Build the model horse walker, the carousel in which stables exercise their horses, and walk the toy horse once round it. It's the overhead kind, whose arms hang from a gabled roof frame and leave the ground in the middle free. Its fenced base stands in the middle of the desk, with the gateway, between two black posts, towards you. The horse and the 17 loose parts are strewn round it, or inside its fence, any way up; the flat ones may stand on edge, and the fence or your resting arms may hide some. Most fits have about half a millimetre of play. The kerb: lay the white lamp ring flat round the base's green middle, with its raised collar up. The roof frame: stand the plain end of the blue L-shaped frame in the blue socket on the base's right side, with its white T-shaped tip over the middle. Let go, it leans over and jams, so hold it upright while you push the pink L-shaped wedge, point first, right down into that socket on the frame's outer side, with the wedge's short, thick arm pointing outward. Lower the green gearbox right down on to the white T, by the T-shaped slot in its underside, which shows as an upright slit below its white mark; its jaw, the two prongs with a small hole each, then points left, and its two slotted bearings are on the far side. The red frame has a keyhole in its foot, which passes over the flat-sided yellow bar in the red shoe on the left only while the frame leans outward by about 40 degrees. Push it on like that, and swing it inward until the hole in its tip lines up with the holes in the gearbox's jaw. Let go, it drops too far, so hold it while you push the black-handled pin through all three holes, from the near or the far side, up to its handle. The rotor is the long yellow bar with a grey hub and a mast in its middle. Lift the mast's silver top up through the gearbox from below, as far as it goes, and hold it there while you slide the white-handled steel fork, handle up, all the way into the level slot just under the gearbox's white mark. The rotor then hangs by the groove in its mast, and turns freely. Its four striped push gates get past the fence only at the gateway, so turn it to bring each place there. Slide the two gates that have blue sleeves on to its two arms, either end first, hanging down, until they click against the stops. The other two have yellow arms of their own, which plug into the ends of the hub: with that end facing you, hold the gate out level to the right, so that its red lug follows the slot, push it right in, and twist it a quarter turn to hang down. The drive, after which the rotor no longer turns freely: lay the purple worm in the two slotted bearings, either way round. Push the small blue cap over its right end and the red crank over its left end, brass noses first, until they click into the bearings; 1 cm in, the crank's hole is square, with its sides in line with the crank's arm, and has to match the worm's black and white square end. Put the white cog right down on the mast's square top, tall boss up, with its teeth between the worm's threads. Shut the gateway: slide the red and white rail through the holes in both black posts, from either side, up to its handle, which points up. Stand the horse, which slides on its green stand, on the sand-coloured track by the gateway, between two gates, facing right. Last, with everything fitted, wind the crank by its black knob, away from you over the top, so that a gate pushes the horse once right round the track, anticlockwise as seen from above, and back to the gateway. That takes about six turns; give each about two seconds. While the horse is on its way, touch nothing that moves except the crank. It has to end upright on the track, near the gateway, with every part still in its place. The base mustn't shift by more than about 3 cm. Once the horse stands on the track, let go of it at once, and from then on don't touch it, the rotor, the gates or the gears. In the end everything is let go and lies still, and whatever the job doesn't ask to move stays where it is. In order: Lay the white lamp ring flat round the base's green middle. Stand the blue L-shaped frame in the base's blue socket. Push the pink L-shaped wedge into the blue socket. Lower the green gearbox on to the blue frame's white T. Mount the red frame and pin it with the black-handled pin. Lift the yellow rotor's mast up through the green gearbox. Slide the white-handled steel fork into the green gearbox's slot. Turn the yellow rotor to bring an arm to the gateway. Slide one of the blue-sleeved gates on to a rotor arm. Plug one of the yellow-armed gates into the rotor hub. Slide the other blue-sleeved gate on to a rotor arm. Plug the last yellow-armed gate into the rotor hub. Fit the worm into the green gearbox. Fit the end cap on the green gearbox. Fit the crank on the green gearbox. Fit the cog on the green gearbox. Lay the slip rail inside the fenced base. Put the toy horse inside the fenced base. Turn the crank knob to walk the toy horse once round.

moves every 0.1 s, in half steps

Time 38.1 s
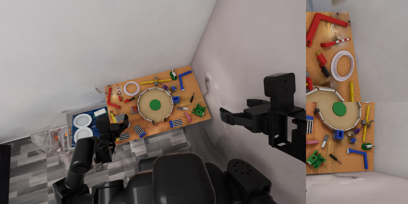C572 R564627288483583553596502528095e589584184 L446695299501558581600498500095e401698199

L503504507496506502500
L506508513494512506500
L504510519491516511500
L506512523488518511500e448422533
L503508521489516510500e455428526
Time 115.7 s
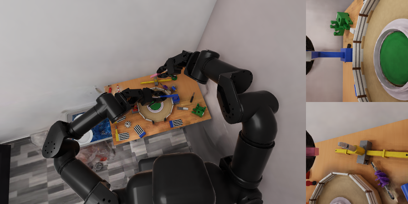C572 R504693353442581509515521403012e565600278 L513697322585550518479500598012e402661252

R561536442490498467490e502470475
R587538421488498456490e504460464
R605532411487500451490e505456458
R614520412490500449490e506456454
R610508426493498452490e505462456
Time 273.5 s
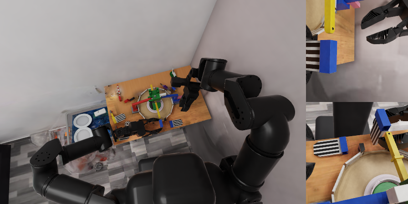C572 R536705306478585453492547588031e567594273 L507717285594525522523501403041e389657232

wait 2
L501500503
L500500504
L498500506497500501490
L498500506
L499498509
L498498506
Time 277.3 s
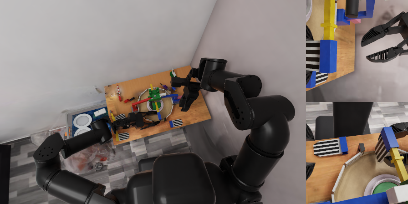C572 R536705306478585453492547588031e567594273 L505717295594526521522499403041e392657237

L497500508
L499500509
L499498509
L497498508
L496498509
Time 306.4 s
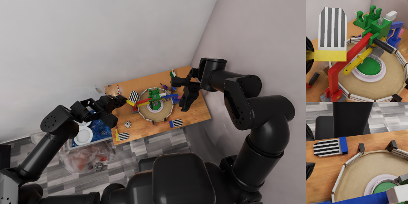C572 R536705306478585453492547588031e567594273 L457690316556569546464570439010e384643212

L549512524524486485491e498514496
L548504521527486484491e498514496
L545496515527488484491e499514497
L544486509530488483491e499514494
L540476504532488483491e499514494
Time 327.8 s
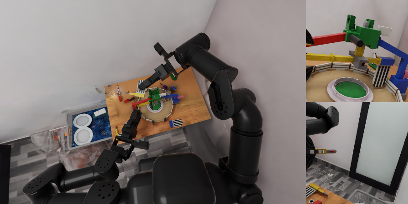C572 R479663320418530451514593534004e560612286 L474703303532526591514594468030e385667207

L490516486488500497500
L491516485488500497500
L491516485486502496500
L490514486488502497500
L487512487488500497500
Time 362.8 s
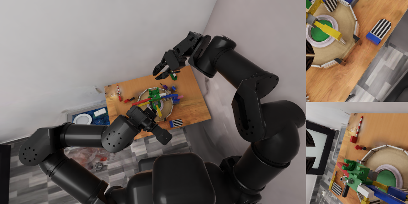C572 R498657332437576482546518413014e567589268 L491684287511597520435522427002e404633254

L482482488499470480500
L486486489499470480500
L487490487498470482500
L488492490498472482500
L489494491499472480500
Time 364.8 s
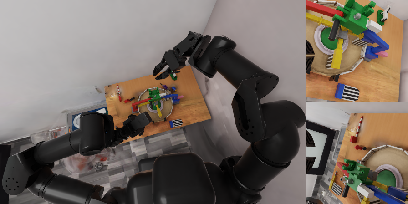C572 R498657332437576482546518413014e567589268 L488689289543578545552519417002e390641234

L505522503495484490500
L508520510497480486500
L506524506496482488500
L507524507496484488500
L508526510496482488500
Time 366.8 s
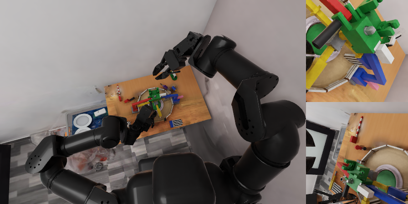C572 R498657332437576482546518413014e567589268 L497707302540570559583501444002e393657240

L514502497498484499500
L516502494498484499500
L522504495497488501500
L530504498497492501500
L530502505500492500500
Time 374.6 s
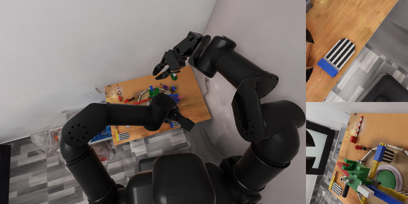C572 R498657332437576482546518413014e567589268 L522712293518598504436514425034e439613267

L503506495500530512500e513516513
L507508493498528511500
L506504494498520506500
L503504499500516507500
L501504498499520509500
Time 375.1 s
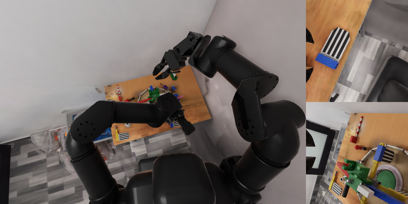C572 R498657332437576482546518413014e567589268 L522713291507600499418506443034e443615270

L504504498500520507500e507522512
L502502504500510504500e497526512
L507502497498510503500
L504500500500514504500
L504502498500518504500
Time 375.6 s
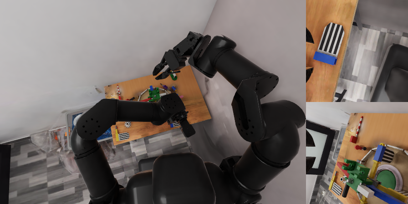C572 R498657332437576482546518413014e567589268 L523714290502600497410500456034e446618272

L503504499501516506500e502524511
L502504497500516507500e503530514
L507504493497516505500
L507504497500516504500
L506504499500514504500
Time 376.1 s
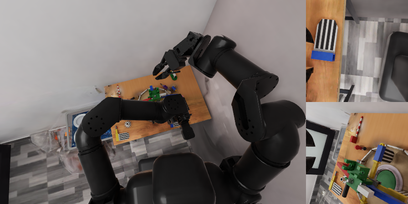C572 R498657332437576482546518413014e567589268 L523715289495600497405494470034e448622274

L503504499498514506500e508526510
L503504499500516507500e504532512
L508502495499512502500
L506500499
L502498504
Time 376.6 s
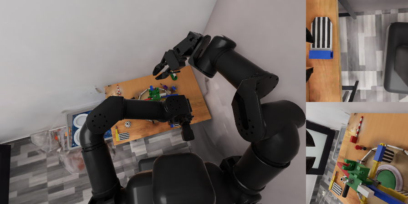C572 R498657332437576482546518413014e567589268 L524716288491600497403490480034e449626275

L502500504
hold
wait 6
L498528499e504512505
L493578496e508534510
L486594489e510540511
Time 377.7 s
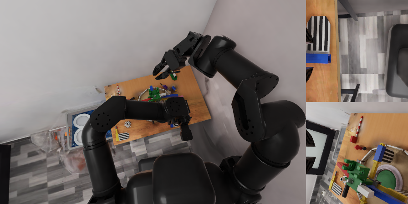C572 R498657332437576482546518413014e567589268 L524722289492600499402492479034e450629276

L488554485e506522506
L496514495
hold
hold
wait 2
L498500499502500501466
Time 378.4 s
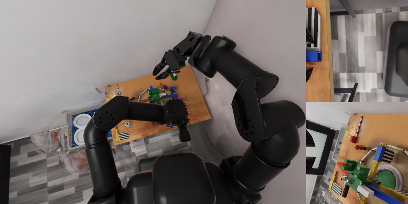C572 R498657332437576482546518413014e567589268 L523729287491600498403491479034e451632277

L498500499502500501466
L498500499500500500476
L499502497500500500485
L499502497500500500485
L498502499499500502485
hold
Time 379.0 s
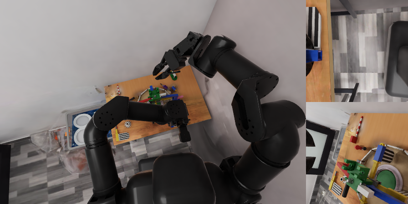C572 R498657332437576482546518413014e567590268 L523729288491600498403491479016e451632277

hold
L497502498
L497502498
L497502498
L497502498
L497502498
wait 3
R484542447476492504500e496514517
R458604344429478511500e488540545
R458612318418476513500e485550552
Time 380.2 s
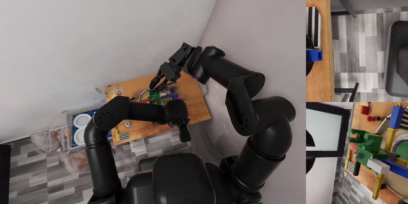C572 R494666319436567462552500414014e566593271 L523729288491600498403491479016e451632277

R480560402456488505500e492528528
R495510478492498502500
hold
hold
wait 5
L499478497
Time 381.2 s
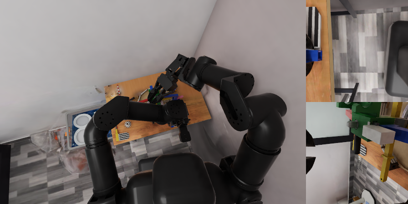C572 R492673306437556447556486419014e565596275 L522728287490599498403490479016e450631277

L498456496
L496430488492494495490e459494493
L490416475484486492490e444500490
L488430464476480489490
L488444456474480488490
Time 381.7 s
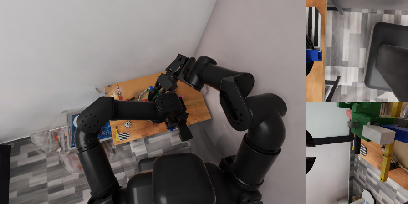C572 R492673306437556447556486419014e565596275 L519714281494599484405490472016e442630275

L487454458473478490490
L489456457475478491490
L493458460475478491490
L494458461473476490490
L497458465476476489490
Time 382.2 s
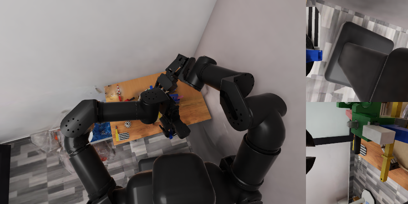C572 R492673306437556447556486419014e565596275 L516703267509590457413486453016e429632271

L500460467476476489490
L502460468476476489490
L504460472476474489490
L505460474478474490490
L505462477478474490490
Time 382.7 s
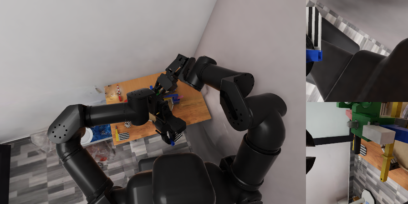C572 R492673306437556447556486419014e565596275 L516694259526577442423481440016e420635267

L507462481478474490490
L508462484477474492490
L509462487477474492490
L509464489479472491490
L509468494478472493490
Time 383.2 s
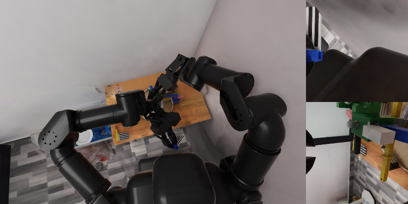C572 R492673306437556447556486419014e565596275 L519685253546560435438470428016e412638262

L508468495478474493490
L507470500478472493490
L508472503478472493490
L507476507478472493490
L506476509478472493490
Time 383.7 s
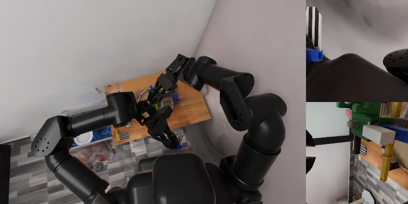C572 R492673306437556447556486419014e565596275 L521677253567541438456454423016e405642256

L505478510477472495490
L504482512477472495490
L504488517477472495490
L501490520477472495490
L500492522477472495490
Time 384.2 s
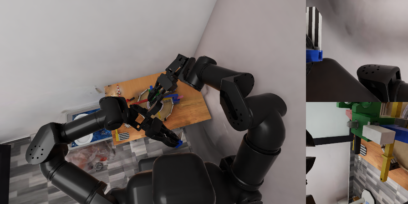C572 R492673306437556447556486419014e565596275 L522673256582526449472440425016e399646250

L499494523476472496490
L496500524476474496490
L494502527476474496490
L493506529476472496490
L492510528476472496490
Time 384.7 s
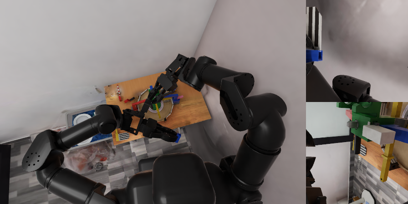C572 R492673306437556447556486419014e565596275 L522673263594512468488423437016e393651241

L495506516487484499490
L493508515488486500490
L492510523482480498490
L490512522485482497490
L491514518487484499490
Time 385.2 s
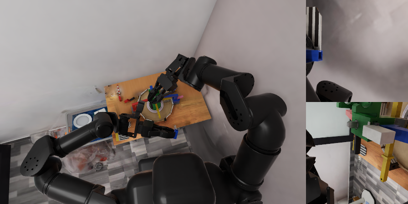C572 R492673306437556447556486419014e565596275 L520676267598507480495415447016e390654236

L490516520484484499490
L489518521482484498490
L489518521485482497490
L488520518486484500490
L488520518484484499490
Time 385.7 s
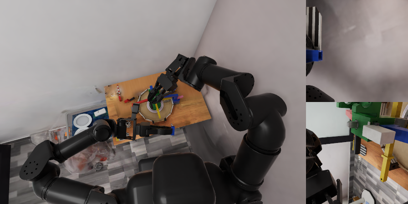C572 R492673306437556447556486419014e565596275 L518681272600503495501407462016e388656230

L490514515489488498490
L490518512488490500490
L489518517488488500490
L486522517488486500490
L487522516487486499490
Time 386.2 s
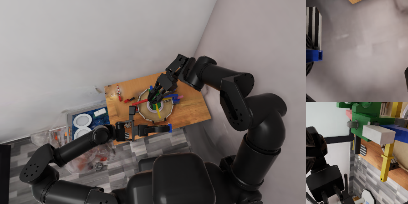C572 R492673306437556447556486419014e565596275 L515686275600501505503404473016e387658226

L489524514487488499490
L487524513488488500490
L486524515488488500490
L487524513488490500490
L490520512490492501490
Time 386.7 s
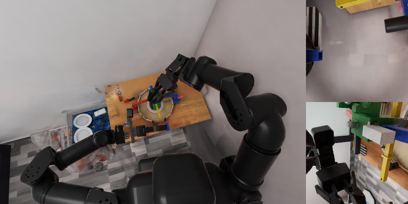C572 R492673306437556447556486419014e565596275 L512692277599501514503401485016e387660223

L489522514493490500490
L490524512493490500490
L490524508493492500490
L489520510493494500490
L490518512493494500490
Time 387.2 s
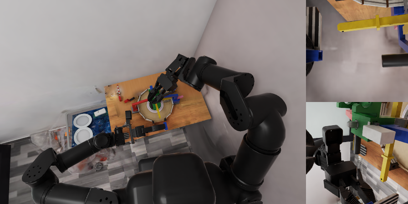C572 R492673306437556447556486419014e565596275 L510697279598502520503400493016e386662222

L491516511496494500490
L492514509496494500490
L492514509497494501490
L493510507
L495508508499498502490
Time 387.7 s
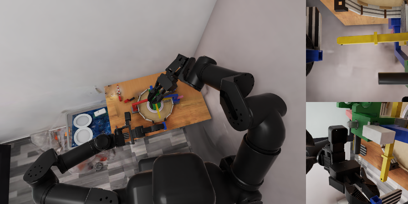C572 R492673306437556447556486419014e565596275 L509701280597502523503400497016e386662221

L492508512497498501490
L493508510
L496506509500498500490
L497506508500498500490
L497504508499496502490
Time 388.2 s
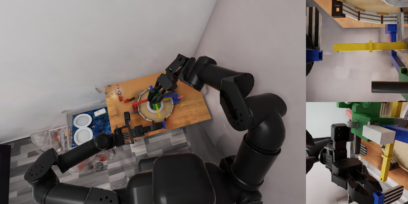C572 R492673306437556447556486419014e565596275 L508703282597503525503400500016e387663222

L496504509
L496504507
L495504508498498499490
L496504507
L498504506
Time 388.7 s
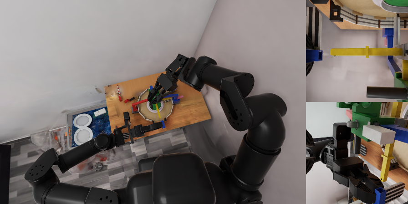C572 R492673306437556447556486419014e565596275 L508704283596503526502400501016e387663222

L497504508
L497504508499498502490
L497506508
L497504508
L496502507
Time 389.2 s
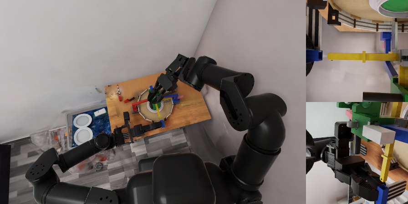C572 R492673306437556447556486419014e565596275 L507705284596504527503400503016e387663222

L497500505
hold
L500500504
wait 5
L498498503
L497498505498500499490
L496496507
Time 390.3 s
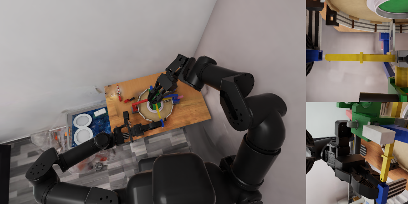C572 R492673306437556447556486419014e565596275 L507706284596504527503400503016e387663222

L496496507500502500490
L497496505
L498498506498502499490
L500498504
L498498506
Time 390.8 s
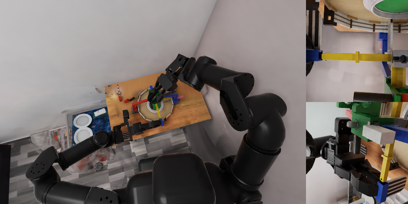C572 R492673306437556447556486419014e565596275 L506705286597503526503400504016e387663224

L496498507
L496498507
L497498508500502500490
L500496504
L498496506
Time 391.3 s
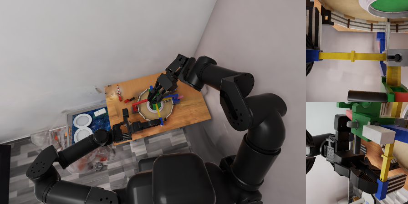C572 R492673306437556447556486419014e565596275 L505705287597503525503400504016e387663225

L498498506
L498500506
L498498506
L497498508
L498498506
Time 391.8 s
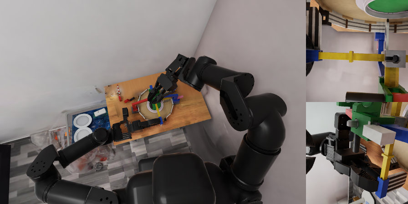C572 R492673306437556447556486419014e565596275 L505705288597504525503400504016e388663225

L497498508
L496498509
L497498512
L496496514
L498496511
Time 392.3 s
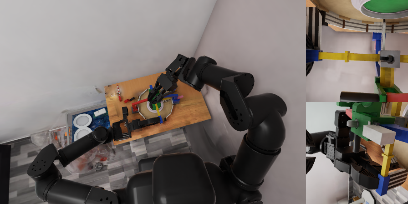C572 R492673306437556447556486419014e565596275 L504705290597504525503400504016e388663226

L498498506
L498498506
L497498508
L496498509
L496496509
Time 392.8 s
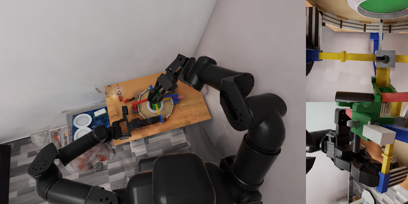C572 R492673306437556447556486419014e565596275 L504705291597504525503400504016e388663227

L498496511
L498498506
L498498506
L497498508
L496498509
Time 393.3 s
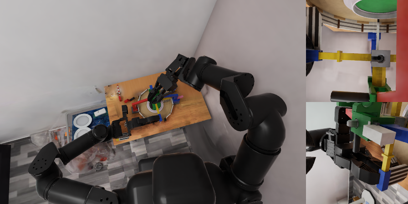C572 R492673306437556447556486419014e565596275 L504705293597504525503400504016e388663228

L498498511
L498498511
L498496506
L497496508
L497498508
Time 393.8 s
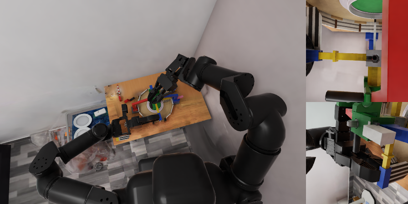C572 R492673306437556447556486419014e565596275 L503705294597504525503400504016e389663229

L496498509
L496498509
L498496511
L498496506
L497498508
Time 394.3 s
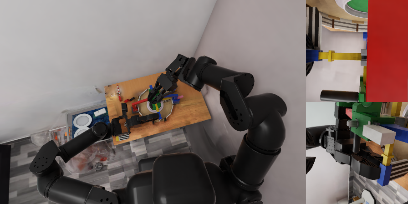C572 R492673306437556447556486419014e565596275 L503705295597503525503400504016e389663230

L496498509
L498498511
L498498511
L495496511
L495496511
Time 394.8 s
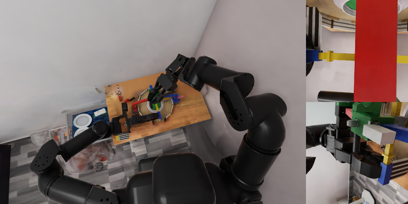C572 R492673306437556447556486419014e565596275 L503706296597503524503400504016e389663231

L495498516
L500500500500500500490
L500500500
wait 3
L497500505
L496500507503498499490
L496500507
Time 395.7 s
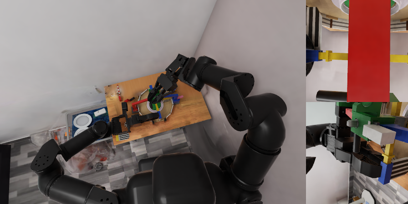C572 R492673306437556447556486419014e565596275 L503706297597503524502400503016e390663231

L497500508
L497500508
L497500508
L497498508
L496498509
